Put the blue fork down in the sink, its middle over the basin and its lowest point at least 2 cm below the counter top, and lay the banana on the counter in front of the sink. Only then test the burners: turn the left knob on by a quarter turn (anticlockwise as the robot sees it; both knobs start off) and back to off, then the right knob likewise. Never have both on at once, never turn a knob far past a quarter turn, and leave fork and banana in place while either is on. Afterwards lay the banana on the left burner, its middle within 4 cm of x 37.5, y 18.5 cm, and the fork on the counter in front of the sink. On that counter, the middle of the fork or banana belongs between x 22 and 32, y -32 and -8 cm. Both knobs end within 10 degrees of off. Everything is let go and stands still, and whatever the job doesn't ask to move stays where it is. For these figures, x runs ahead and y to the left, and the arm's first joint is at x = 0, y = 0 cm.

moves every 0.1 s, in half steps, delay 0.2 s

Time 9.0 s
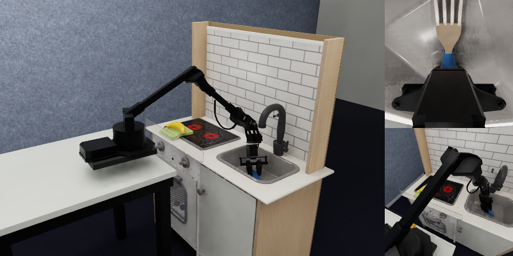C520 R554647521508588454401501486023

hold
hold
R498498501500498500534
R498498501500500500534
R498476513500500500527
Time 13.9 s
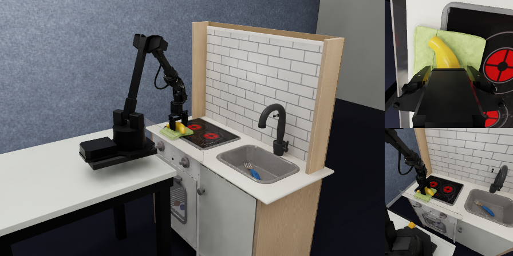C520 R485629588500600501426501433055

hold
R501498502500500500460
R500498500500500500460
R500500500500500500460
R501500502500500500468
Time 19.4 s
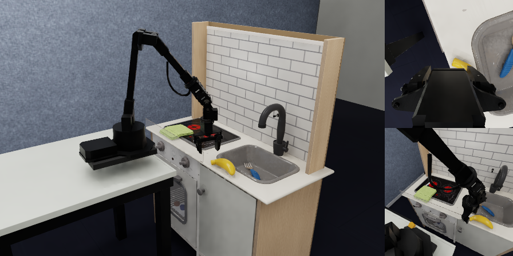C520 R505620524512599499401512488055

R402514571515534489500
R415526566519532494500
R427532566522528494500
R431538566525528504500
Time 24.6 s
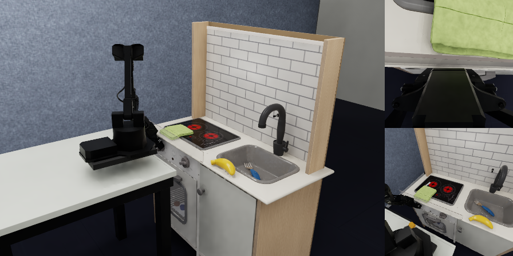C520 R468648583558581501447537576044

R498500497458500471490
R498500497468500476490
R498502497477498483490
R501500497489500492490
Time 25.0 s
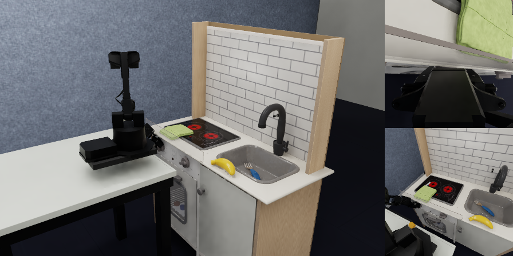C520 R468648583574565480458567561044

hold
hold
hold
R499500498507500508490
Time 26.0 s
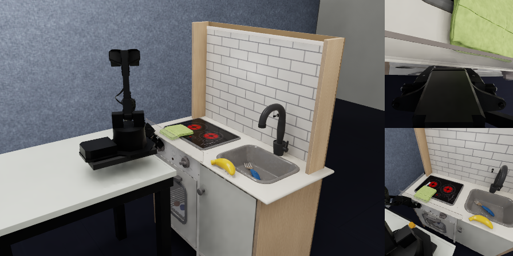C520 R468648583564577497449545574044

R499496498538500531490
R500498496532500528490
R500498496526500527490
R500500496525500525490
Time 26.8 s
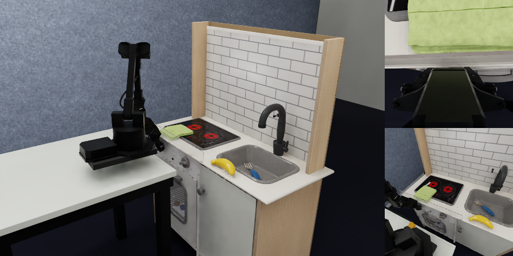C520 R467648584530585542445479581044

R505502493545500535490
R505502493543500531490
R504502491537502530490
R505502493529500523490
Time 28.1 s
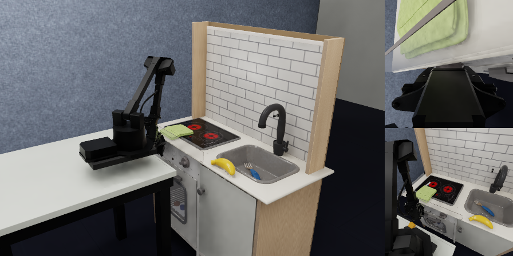C520 R467647584504561579461428557044

hold
R499500498500500500514
R499500498498500501512
R487498480493492504511
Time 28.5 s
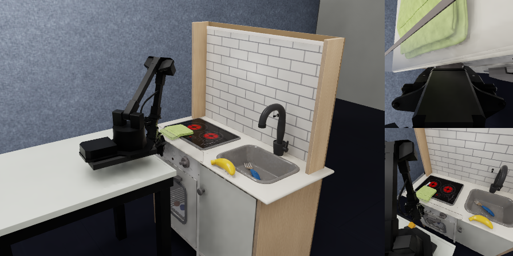C520 R467647584504561579461428557049

R476488470491486508500
R497486446489488509500
R522482428489490509500
R561484413491502505500
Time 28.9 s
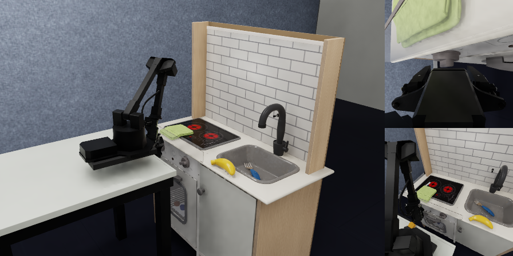C520 R462647578491564576460428556055

R584486405497510502500
R596492398497516499500
R603494385498516497500
R605500389501516490500
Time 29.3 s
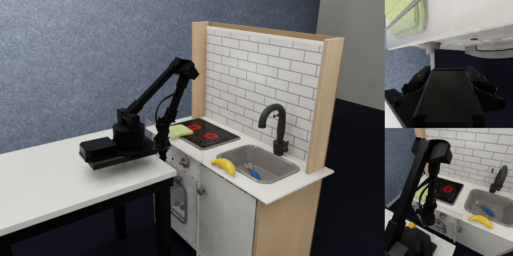C520 R470646562483567572462428558055

R605506393503518485500
R588510428503520485500
R565510468505520488500
R538506502506512490500
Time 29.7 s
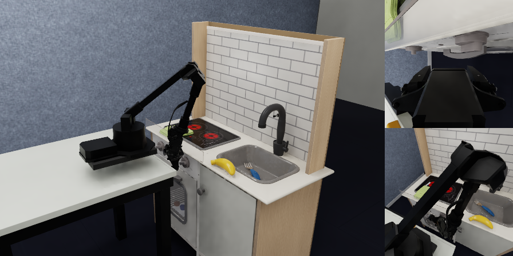C520 R486646545493565576461429558055

R528504517506510490500
R524504523504510491500
R523504524504506491500
R512502518503500494500
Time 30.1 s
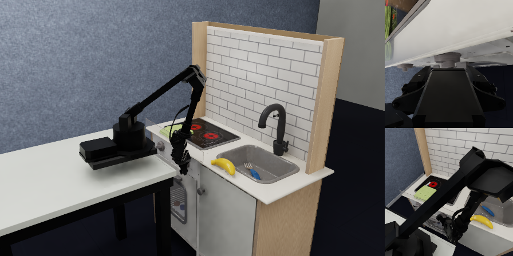C520 R491647546502563577463429560055

R506500510
R504498507
R504500507
R506498506
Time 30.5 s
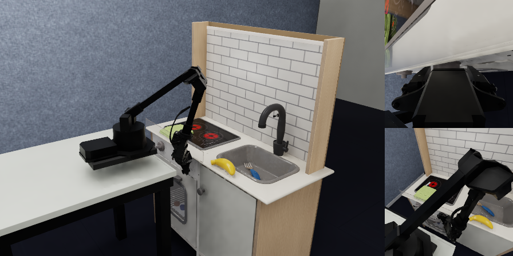C520 R492648547504562578463428559055

R506498506
R504498503
hold
hold
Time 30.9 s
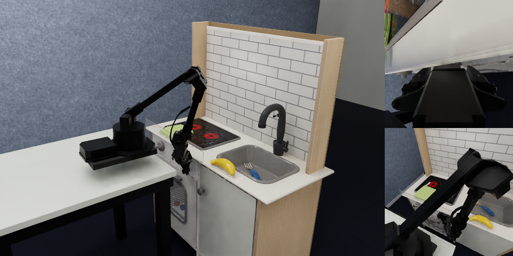C520 R493648548504562578462428559055

hold
R501500502500500500460
R501500502500500500460
R502500499500502500460
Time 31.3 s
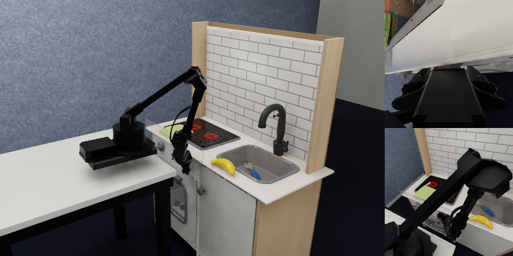C520 R492647548504561579461428558044

R502502499499500498460
R502502499499500498460
hold
hold
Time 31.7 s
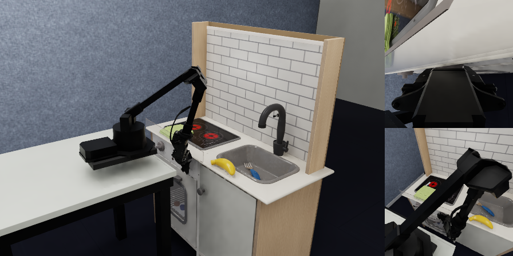C520 R492647548504561579461428558044

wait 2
R502500499490502494490
R499500498482502487490
R497502499469500481490
R498500501460500474490
R496500500454498471490
R492500502451498470490
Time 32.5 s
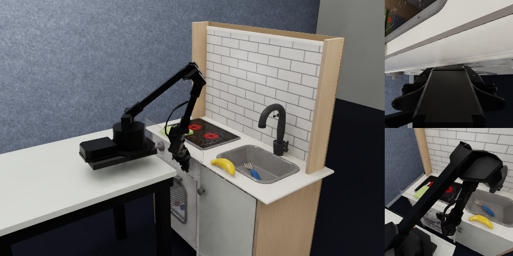C520 R493648548518576563451452573044

R490500503451496470490
R490500503452496472490
R490500503452496472490
R492500502454498471490
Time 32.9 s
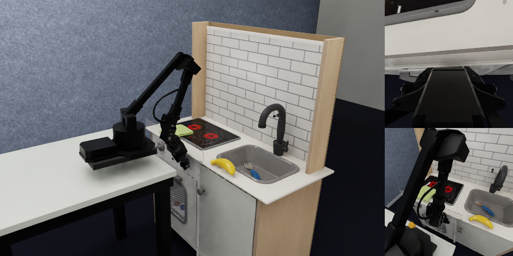C520 R493648548535586537444487582044

R492500502455496473490
R492500502454496471490
R494500501455498468490
R494500501455496468490
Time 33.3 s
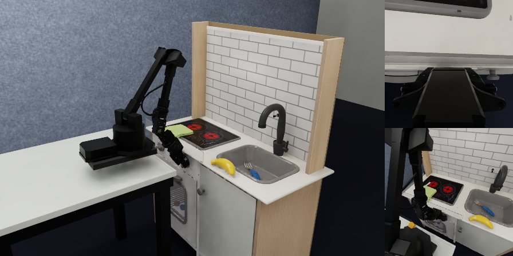C520 R493648547554584507446528579044

R494500501457496469490
R497500502461496471490
R497500504471496477490
R497500504480496484490
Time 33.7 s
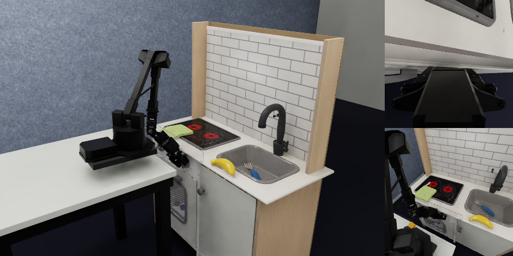C520 R494648546571568482456562565044

R498500501491498491490
hold
hold
hold
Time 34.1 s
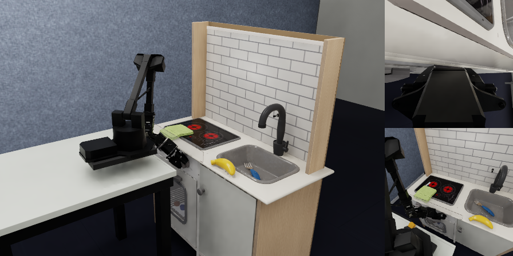C520 R494648546575561476461571559044

R499500498508498507490
R499500498518498513490
R501502502533500523490
R502502503541500532490
R501500502546500536490
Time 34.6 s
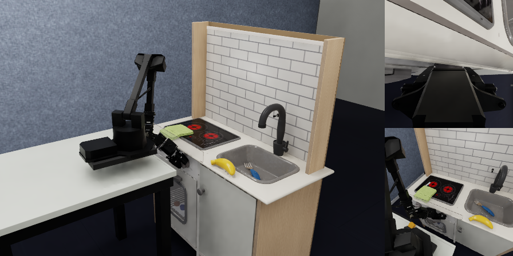C520 R494648547570570488454558568044

R501500497547502538490
R502500492547504538490
R502500492544502537490
R503498494545502535490
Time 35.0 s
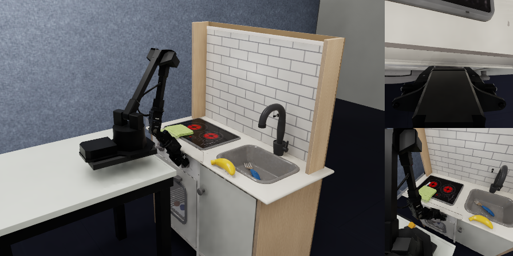C520 R493648547553584511445523580044

R503498494545502535490
R502498492545502535490
R502498492546502534490
R501498493547502535490
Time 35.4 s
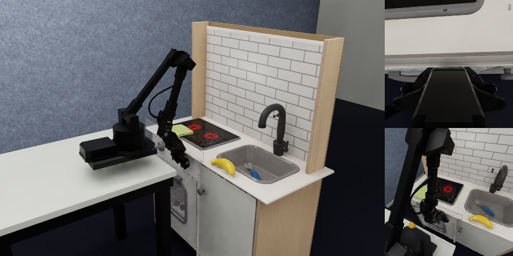C520 R493648548528586543445477581044

R501500493548502537490
R501500493546502534490
R502500495543502531490
R502500495532502524490
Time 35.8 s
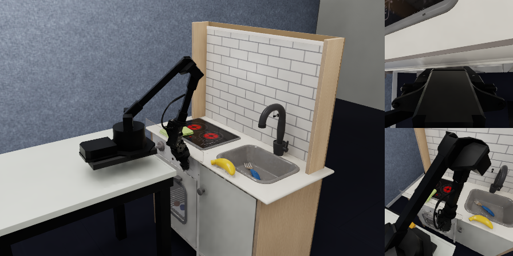C520 R492648548509571570455440566044

R500500496523502517490
R500500496511502508490
hold
hold
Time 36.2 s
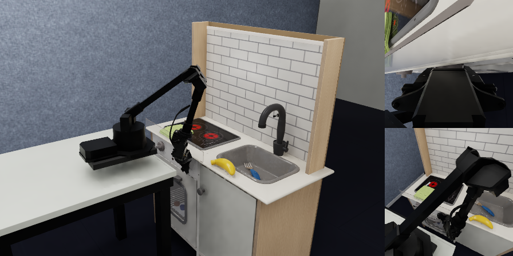C520 R492647548504562579461428558044

hold
R499500498501500502514
R499500498501500502512
R486496483496492505511
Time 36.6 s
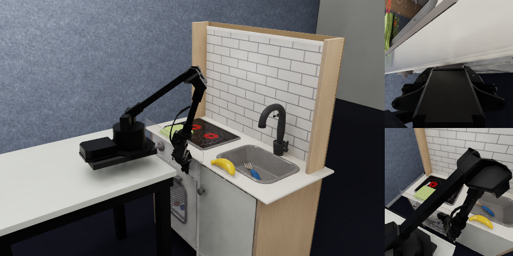C520 R492647548503561579461428558044

R473492469489486509500
R482494460477486497500
R494492460471484484500
R497494465463478475500
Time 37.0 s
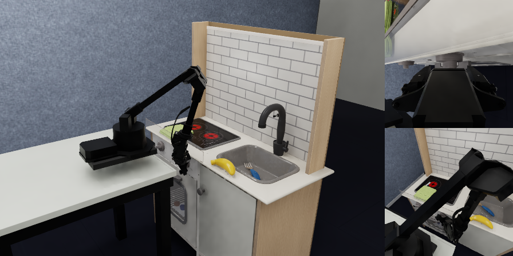C520 R489648544495566575459430559055

R500498470459474468500
R505498472458472466500
R501496474457468469500
R504492470458468471500
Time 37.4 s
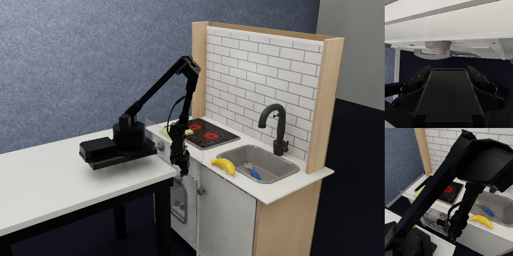C520 R489648536501587550435463566055

R506488469458466473500
R513482465458466473500
R516474463456464474500
R522464462458462478500
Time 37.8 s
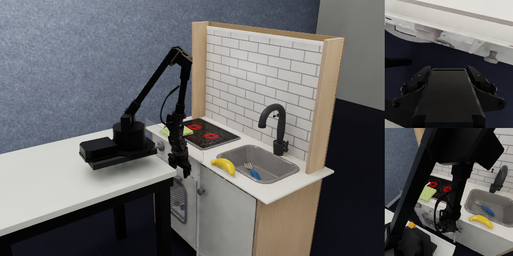C520 R491648529509596526418492557055

R526456460458460482500
R531448462463462487500
R533444465467462491500
R538446470474462494500
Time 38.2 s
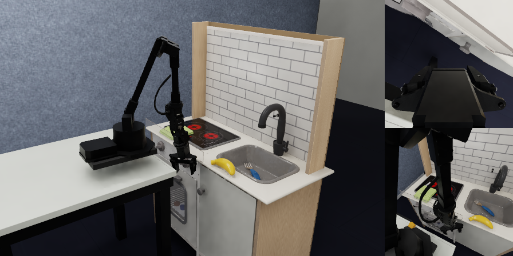C520 R495640519516599497405516529055

R528460484487474501500
R536454487490474503500
R553444484491460505500
R565438482495456507500
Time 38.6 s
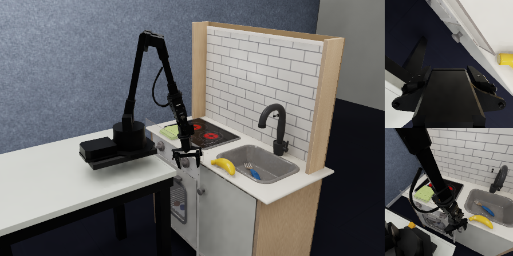C520 R499633516514598490401515503055

R577446482501456511500
R585454484506454515500
R584474487508458514500
R576494492509462516500
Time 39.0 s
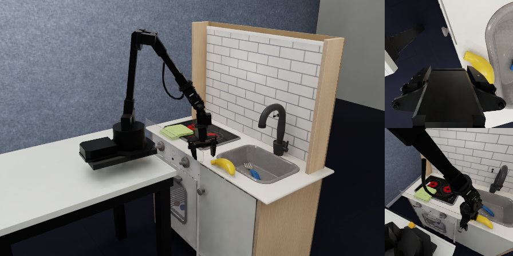C520 R516621513509600496408507462055

R556508498508470514500
R543514499506478510500
R521510500504490507500
R504504500
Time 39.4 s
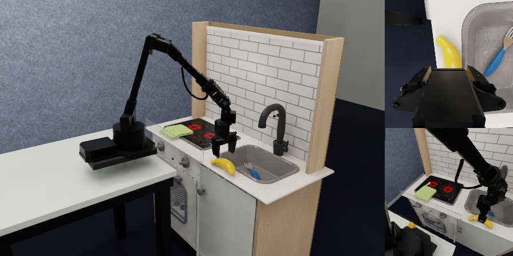C520 R527622512502600501417502444055

hold
hold
hold
R496514500
R496530500
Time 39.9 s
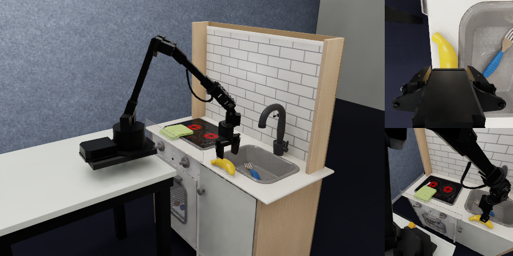C520 R527622512501600501417501444055

R494540501501498502500
R494544501
R492542502
R490540503499498503500
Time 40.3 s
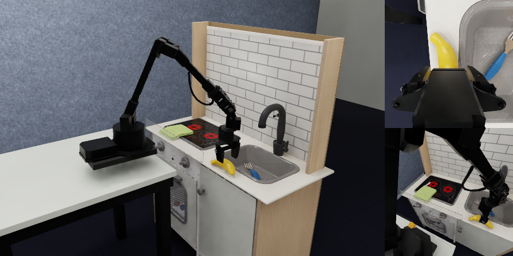C520 R528629512501600502418502443055

R493524504
R495510503
R497504504
R497502504
